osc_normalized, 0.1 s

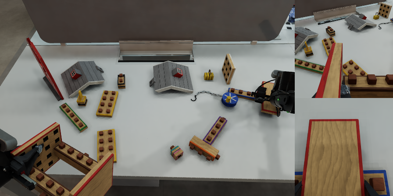R 557 -455 31, 68 -22 -70, -32 -95 -1, 63. L 245 297 221, 84 -45 -31, -48 -88 -1, 16. Camera -1 -1 701, 64 4 -77, 2 -100 -3

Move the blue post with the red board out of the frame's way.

[0.004, 0.001, 0.008, -0.007, -0.009, 0.010, 0.38, 0.000, 0.000, 0.000, 0.000, 0.000, 0.000, 1.00]
